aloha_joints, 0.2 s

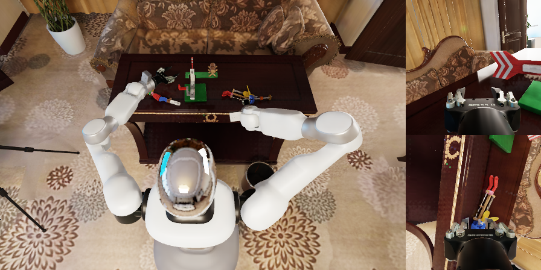R joints 67 46 -120 114 38 -41 -2, 604 -249 57, 75 -7 -66, 66 19 73, 38. L joints -12 -55 59 -47 -72 -7 24, 839 159 57, 76 -60 -23, -64 -75 -14, 63. Camera -162 -37 1054, 49 1 -87, 3 -100 1
[-0.204, -0.961, 1.028, -0.825, -1.261, -0.117, 0.412, 0.61, 1.175, 0.807, -2.098, 1.989, 0.666, -0.722, -0.032, 0.37]

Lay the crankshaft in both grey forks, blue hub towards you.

[-0.204, -0.961, 1.028, -0.825, -1.261, -0.117, 0.412, 0.63, 1.209, 0.877, -2.152, 1.927, 0.724, -0.725, -0.077, 0.37]
